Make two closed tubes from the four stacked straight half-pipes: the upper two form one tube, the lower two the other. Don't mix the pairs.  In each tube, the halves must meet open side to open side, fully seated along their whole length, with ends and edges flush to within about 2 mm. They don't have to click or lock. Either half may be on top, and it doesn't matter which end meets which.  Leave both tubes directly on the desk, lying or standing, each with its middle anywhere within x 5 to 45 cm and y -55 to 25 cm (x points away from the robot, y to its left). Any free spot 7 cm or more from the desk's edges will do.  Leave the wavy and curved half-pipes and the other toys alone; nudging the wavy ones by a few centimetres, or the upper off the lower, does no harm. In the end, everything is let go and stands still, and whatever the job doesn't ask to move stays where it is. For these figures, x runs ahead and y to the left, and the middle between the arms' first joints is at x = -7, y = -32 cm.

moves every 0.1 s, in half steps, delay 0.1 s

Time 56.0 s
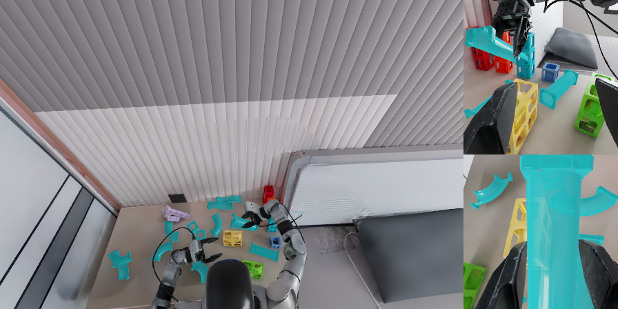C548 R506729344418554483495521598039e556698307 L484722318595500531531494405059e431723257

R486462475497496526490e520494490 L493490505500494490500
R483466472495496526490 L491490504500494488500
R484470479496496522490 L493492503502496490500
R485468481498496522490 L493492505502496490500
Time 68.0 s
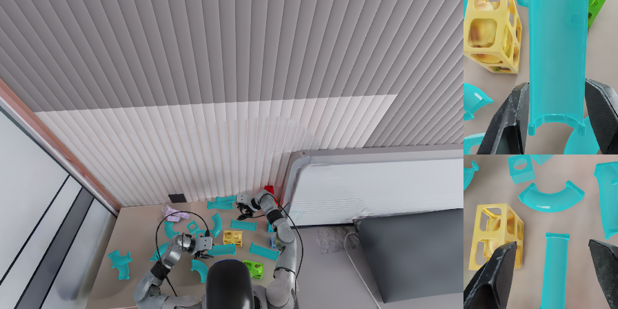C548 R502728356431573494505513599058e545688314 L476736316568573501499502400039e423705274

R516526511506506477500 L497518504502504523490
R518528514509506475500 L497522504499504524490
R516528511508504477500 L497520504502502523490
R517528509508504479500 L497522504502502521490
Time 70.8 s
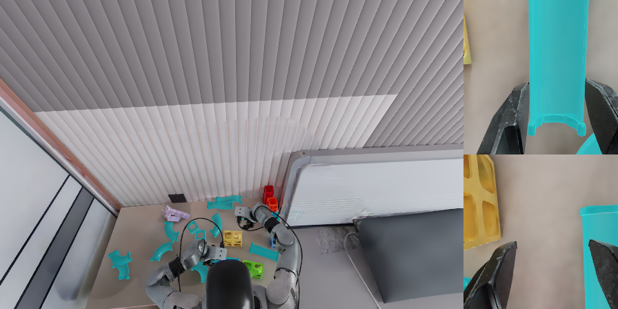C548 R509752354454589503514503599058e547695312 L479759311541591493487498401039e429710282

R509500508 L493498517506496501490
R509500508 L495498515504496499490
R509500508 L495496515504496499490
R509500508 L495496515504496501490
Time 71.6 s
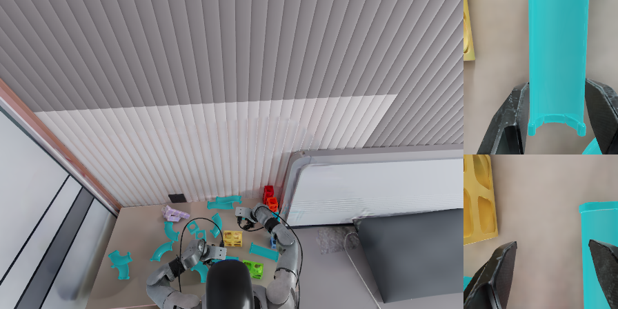C548 R510752354455589504514502599058e547695312 L478759313540591495489499401039e429710282

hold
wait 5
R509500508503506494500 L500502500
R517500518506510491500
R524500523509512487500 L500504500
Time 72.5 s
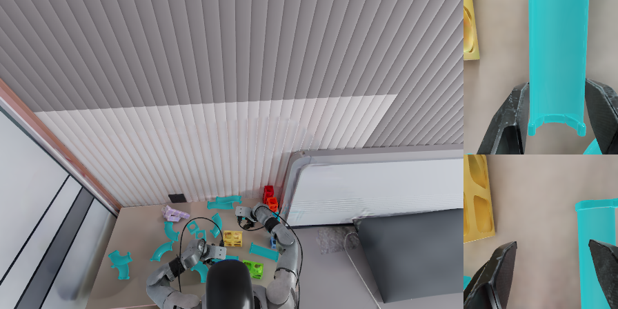C548 R511752355457590506516501599058e547694312 L478759313540591496489500401039e429710282

R524502523509510487500 L500506498
R526504523509512487500 L500506498
R528504524511516486500 L500504498
R526504523511516484500 L501504496
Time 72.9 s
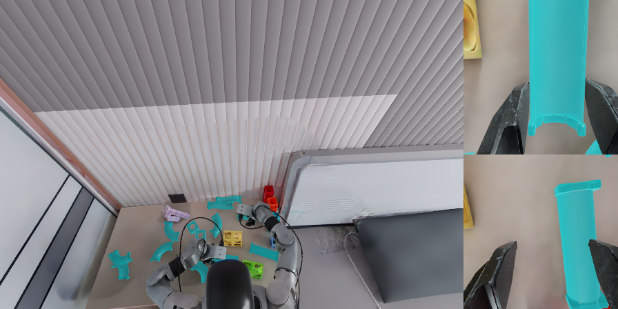C548 R515752360464592514523494597058e546694312 L478759314540592496490501401039e429710282

R524504523511514484500 L501504496
R526510523511516484500 L501504496
R524516521511516484500 L501502496
R524518521511516484500
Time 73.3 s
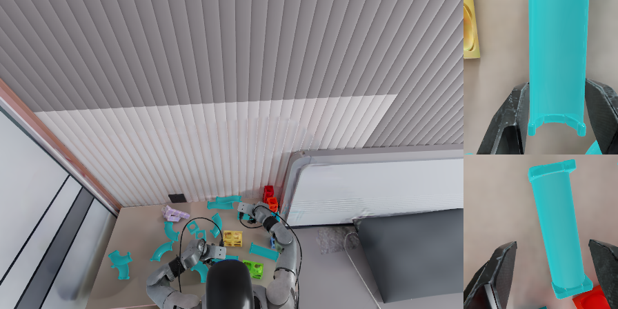C548 R519753364474594524530485594058e545694313 L478760314540591496489500401039e429710282

R520526514506510489500
R519532510503506494500
R513528505
R510524502
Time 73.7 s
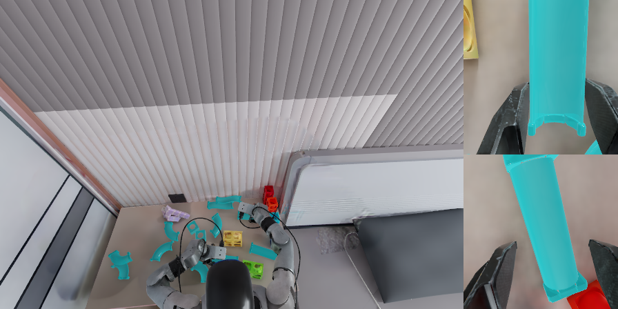C548 R521756366480594529535479591058e543696313 L478760313540591496489500401039e429710282

R506524499
R507520497 L500500500498500500522
R507512497 L500500500498500500522
R507508497 L500500500500500500518
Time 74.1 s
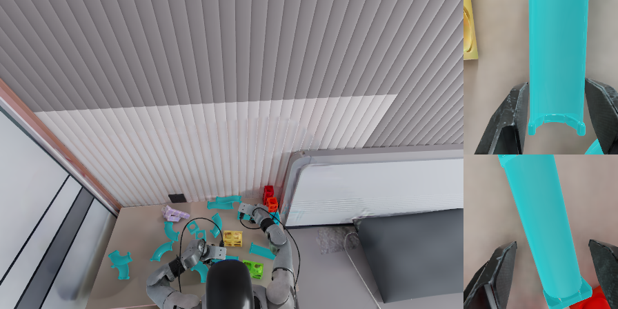C548 R522759367480593529535479591058e541697313 L478760313540591496489500401049e429710282

R507508497
R505508497
R503508494
R503506496
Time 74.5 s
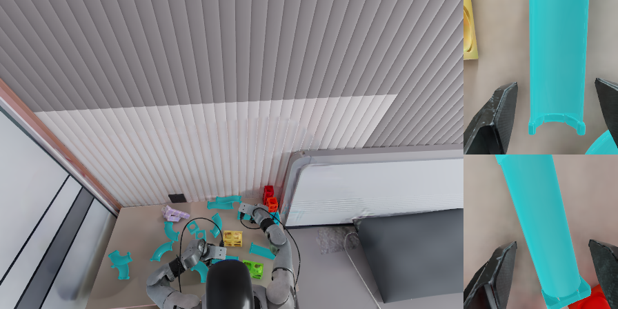C548 R522759367480593530535479591058e541698313 L478760313540591496489500401059e429710282

R503502496
R502500498
R502500498500500498473
R502500500500500500473
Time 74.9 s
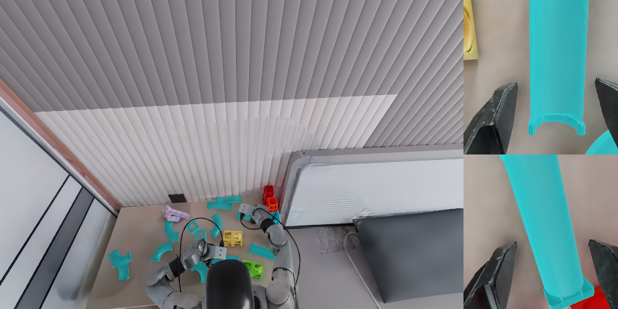C548 R522760366481594529535479591052e541698313 L478760313540591496489500401059e429710282

R500500500500500500484
R500500500500500500494
R500500500500500500494
R500500500500500500494
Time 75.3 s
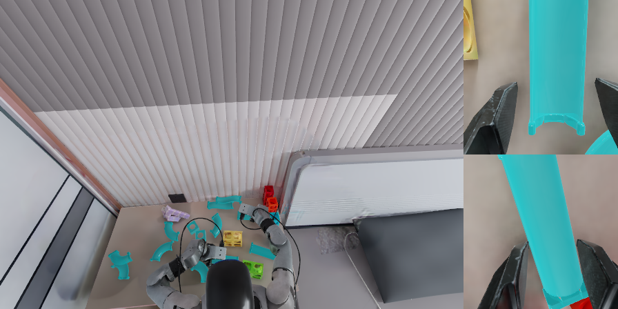C548 R522760366481594529535479591038e541698312 L478760313540591496489500401059e429710282

R498500491500504500504
R493500482
R491500484500504502500
R485500483498506502500
R485500481497506504500
